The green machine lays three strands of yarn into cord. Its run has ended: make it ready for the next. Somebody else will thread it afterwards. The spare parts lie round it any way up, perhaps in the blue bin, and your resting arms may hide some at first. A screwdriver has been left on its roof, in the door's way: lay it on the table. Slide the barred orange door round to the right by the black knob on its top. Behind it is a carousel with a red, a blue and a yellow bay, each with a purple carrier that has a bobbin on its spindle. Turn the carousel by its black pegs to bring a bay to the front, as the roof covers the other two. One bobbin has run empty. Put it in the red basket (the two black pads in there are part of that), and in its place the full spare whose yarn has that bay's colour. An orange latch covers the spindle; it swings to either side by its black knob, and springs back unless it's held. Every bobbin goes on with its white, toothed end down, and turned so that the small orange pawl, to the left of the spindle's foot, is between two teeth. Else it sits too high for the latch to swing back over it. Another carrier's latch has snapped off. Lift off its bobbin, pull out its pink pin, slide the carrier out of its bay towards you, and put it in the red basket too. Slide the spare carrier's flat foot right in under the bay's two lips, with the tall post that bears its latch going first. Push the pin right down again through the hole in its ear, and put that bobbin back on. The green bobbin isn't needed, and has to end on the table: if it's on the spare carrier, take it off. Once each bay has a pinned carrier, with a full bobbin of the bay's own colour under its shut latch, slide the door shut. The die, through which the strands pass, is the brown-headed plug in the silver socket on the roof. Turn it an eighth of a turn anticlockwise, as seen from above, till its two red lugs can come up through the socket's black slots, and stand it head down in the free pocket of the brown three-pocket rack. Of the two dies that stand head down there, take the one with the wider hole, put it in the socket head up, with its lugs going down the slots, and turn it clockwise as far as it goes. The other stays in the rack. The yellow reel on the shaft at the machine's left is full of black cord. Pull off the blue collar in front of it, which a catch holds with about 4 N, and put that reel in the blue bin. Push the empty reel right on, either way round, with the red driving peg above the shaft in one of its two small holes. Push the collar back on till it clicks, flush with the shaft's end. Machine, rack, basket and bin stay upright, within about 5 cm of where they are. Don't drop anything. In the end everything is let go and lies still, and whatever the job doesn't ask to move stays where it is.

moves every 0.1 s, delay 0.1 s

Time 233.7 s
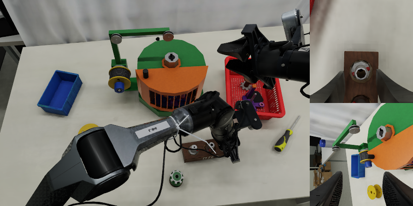C560 R533595338434549557551585486045 L548662314535593507523498403033

L504512501
L502505500
hold
hold
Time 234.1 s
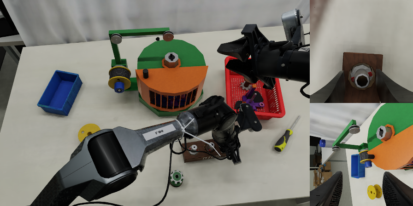C560 R533595338434549557551585486045 L549666314533594507526498403033

hold
L502499500
L502499499
hold
hold
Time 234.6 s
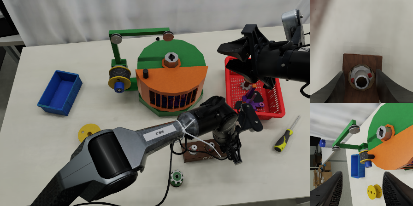C560 R533595338434549557551585486045 L550666314533594508526499403033

hold
hold
hold
L500501500500500500476
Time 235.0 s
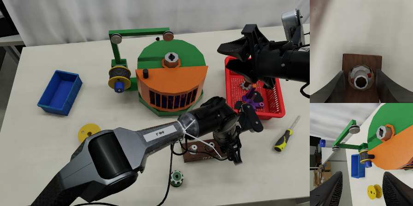C560 R533595338434549557551585486045 L550666314533594508526499403033

L500501501500500500476
L500501500500500500487
L500501500500500500492
L500501500500500500492
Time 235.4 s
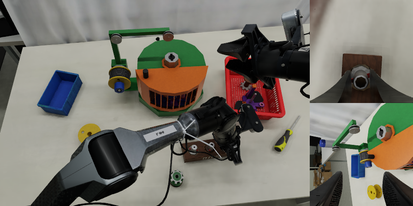C560 R533595338434549557551585486045 L550666314533594508526499403017

L500501500500500500492
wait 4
L499493500501500499490
L499486500502500498490
L498474500502500496490
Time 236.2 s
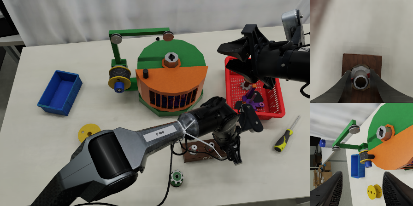C560 R533595338434549557551585486045 L549666314533594508526499403017

L499462499503500494490
L493456500509504493490
L487456500515508493490
L476462499524516493490
